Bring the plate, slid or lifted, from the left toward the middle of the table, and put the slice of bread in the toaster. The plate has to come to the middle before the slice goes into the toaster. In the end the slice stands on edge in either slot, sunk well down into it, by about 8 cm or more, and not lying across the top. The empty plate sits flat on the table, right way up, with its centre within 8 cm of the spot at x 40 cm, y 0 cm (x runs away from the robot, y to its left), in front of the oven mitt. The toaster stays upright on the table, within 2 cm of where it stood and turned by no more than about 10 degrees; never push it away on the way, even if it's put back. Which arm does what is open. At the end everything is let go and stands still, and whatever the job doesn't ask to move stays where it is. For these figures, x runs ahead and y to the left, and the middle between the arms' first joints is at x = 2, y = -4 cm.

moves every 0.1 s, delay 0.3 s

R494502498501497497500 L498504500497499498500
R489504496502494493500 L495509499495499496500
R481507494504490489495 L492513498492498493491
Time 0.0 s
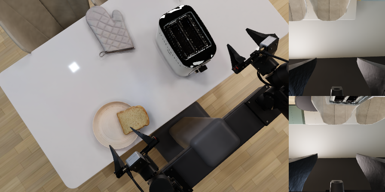C585 R577657309437509577423500437084 L481657226434507574425499433084

R477506492506488486495 L491515498490498491491
R474504490508487486494 L490517497489498490490
R475502490510487486500 L489519496489498489494
R475501491511487487495 L489519496489498488491
R475502492511487487500 L489518496490498488494
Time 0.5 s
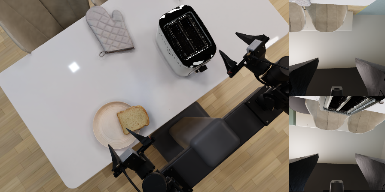C585 R569664305428520566436515425079 L477665225433526569428500430074

R475503491512486488494 L488519496491498487492
R475503491512486489500 L488519495491498487495
R475505489512486489494 L488519495492498487492
R474506488512485489500 L488519495493497486494
R475508489513485489495 L489521494494497486492
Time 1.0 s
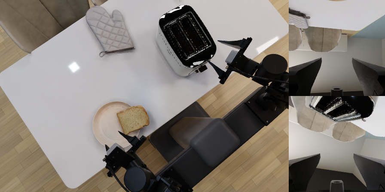C585 R558670299421530553460539417071 L471676222438552559433504426061

R475509489513486490500 L489521494494497486495
R475510487514485491494 L489522493494497485493
R476511488514485491500 L488522493495497485495
R477513488514485492494 L489524492496496485493
R478515487514485492500 L491526491496496485495
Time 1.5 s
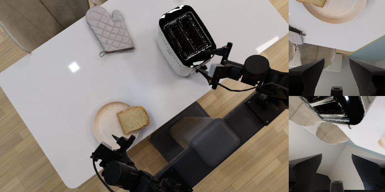C585 R548677292417540538490558419063 L466687218450572548440511421049

R479517485514485492494 L492527491496496484495
R479518485514485493500 L492528490497496484500
R481521486514485493500 L493529490498496484500
R483522486515485493500 L495531489498496484500
R484524485515485493500 L497532488498496484500
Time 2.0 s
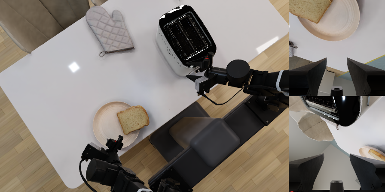C585 R539688285416547527519572433054 L461700213467586539451520415040

R486526485515485494500 L499533487498496484500
R489529486514485494500 L501534487499495483500
R490527487514485495500 L503533488500495484500
R493517490510490497500 L504522492500497489500
R495514491508491498500 L505518494500498491500
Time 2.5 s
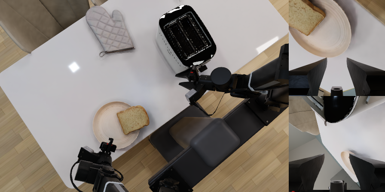C585 R534702279418555518543579457054 L459715207487593533466528410040

R497516492507492498500 L505517495501499492500
R499518492507492497500 L506518494501498492500
R498513492505493498500 L506514495501499493500
R498508494503495499500 L505509497500499495500
R499508495503496499500 L505508498500500495500
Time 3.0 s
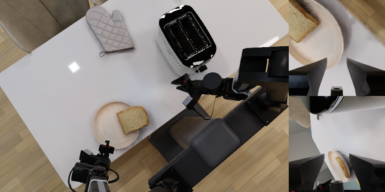C585 R533711275419558514553581475054 L460725204499594533475531408040

R500508495502496499500 L506508498500500495500
R500509495502496499500 L506508497501499495500
R500508495502496499500 L506508497501499495500
R500508495502496499500 L506508497501499495500
R500507495502497499500 L507507498501500495500
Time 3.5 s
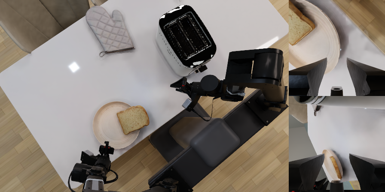C585 R532715273420559512556581483054 L461728202503595532478532408040

R501505495 L506504499501500497500
R501503497 L505502500
R501502499 L505501500
R500502499 L505501500
R501502499 L506501500
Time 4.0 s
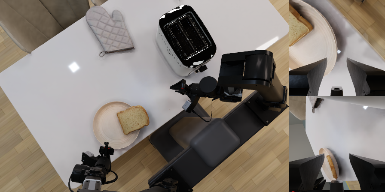C585 R532717272420559511558581487054 L461730201506594533481533408040

R501502499 L506501500
L505501500
L503501500
hold
hold
hold
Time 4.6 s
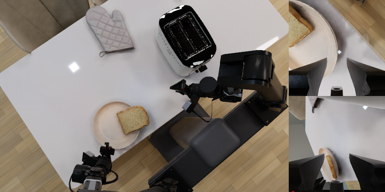C585 R532718272420559511558580487054 L462731202506594533481534408040

hold
L501511504
L503522507499500499500
L502525509
L498522509
L495514506500499501460
L496508503500500501460
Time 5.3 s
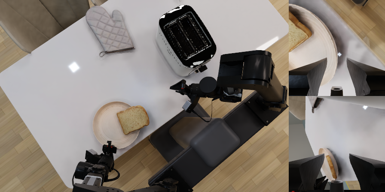C585 R532718272420559511558580487054 L465737203510594533481534408040

L496502501500500501475
L497500500499500501495
hold
L498499500
L499499505499501501500
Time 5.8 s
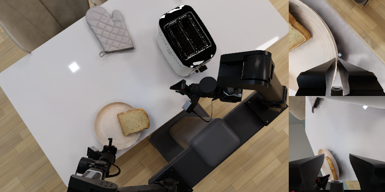C585 R532718272420559511558580487054 L464741205509594533481535408005

L499499509499502501496
L503499520500506501496
L504499529500509501496
L505499537500511501496
L506499539501511500496
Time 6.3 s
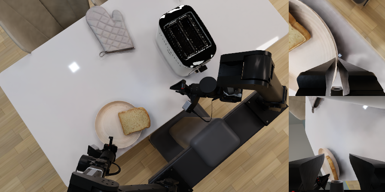C585 R532718272420559511558580487054 L465741208511594532478534409005

L506499534501509500496
L508499534501509499496
L510500536500510499496
L509500536500510499496
L509500536500509499496
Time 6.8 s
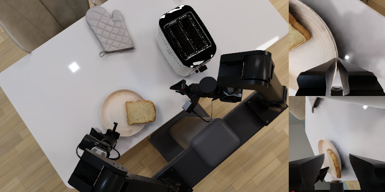C585 R532718272420559511558580487054 L467741223514594530462534414005

L509500536500509499496
L510500536501509499496
L510500535501510499496
L509500535500509499496
L509500533500509499496
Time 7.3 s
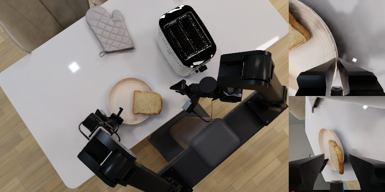C585 R532718272420559511558580487054 L471741241520594527446534423005

L507500521500505499496
L506500516500504499496
L505500515500504499496
L505500517500505499496
L505501514500504499496
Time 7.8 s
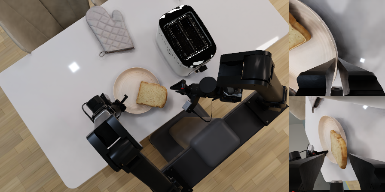C585 R532718272420559511558580487054 L474741254524594524437534430005

L504500511500503500496
L503500508
L503501507500502499496
L503501508
L503501509501502499496
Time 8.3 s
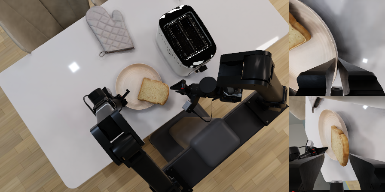C585 R532718272420559511558580487054 L476741260525594522433533433005

L504501509501503499496
L503500506
L503501504
L502501502
L502500502
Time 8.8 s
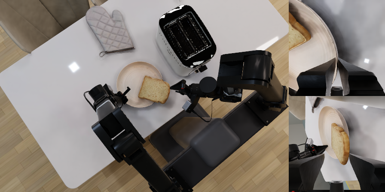C585 R532718272420559511558580487054 L476741263526594522432534435005

L502500502
L502501502
L502500502
hold
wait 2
R498507494497498501500
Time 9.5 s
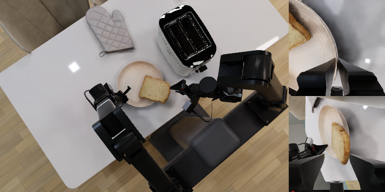C585 R532718272420559511558580487054 L477741263527594522431535436005

R495514488495497501500
R492522486492495502500
R490526488491495503500
R487523496493497503500
R483518502497499502500
R484512505
R489512505
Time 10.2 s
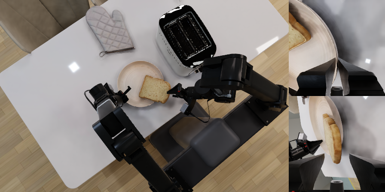C585 R529728267419558499557580482054 L477741263527594522432535436005

R495507503500500499470
R499503501500500499470
R498493502500500499471
R496486503500500498486
R494485504500500497478
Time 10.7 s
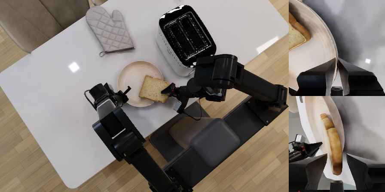C585 R523731269417556499555581481027 L477741263527594522431535436005

R495489504500500496482
R496490503500500497484
R496489503500500498485
R497486503500500499485
R497483502
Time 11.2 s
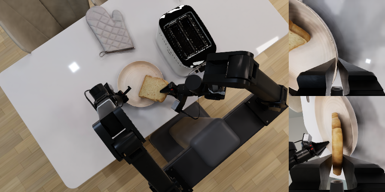C585 R519724270417556499556581481016 L477741263527594522431535436005

R499480502
R501478501
R501487500
R501496500
R501502500
